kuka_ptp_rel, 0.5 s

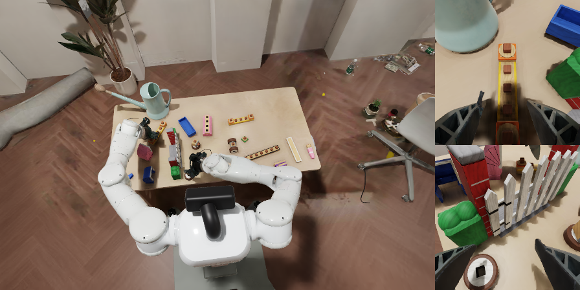R joints -41 -61 9 -102 61 38 -15, 395 115 79, 35 62 -70, 87 -50 0, 71. L joints 20 -49 -2 -41 -59 32 -32, 616 331 62, 44 -25 -86, -48 -88 0, 51. Camera -138 -21 1304, 46 -1 -89, -6 -100 -2

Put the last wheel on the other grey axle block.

R: PTP_REL {A1 -3.03, A2 -0.10, A3 -1.67, A4 -2.34, A5 -1.42, A6 -0.98, A7 -3.50}
R: GRIP(71.5)
L: GRIP(51.4)
